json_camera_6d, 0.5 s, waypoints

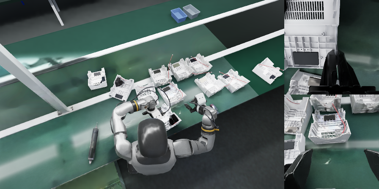R 312 49 985, -35 -31 88, 91 -34 23, 82. L 72 153 1024, 16 66 73, -86 46 -23, 3. Camera 1053, -1 -48 -87
{"right": {"position": [0.312, 0.049, 0.985], "rotation": [-0.230, -0.886, -0.403, 0.910, -0.342, 0.234], "gripper": 0.082}, "left": {"position": [0.072, 0.153, 1.024], "rotation": [0.489, 0.589, -0.644, -0.858, 0.460, -0.231], "gripper": 0.003}}

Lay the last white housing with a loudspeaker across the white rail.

{"right": {"position": [0.312, 0.049, 0.985], "rotation": [-0.230, -0.886, -0.403, 0.910, -0.343, 0.234], "gripper": 0.082}, "left": {"position": [-0.031, 0.096, 0.963], "rotation": [0.715, 0.365, -0.597, -0.489, 0.871, -0.054], "gripper": 0.000}}
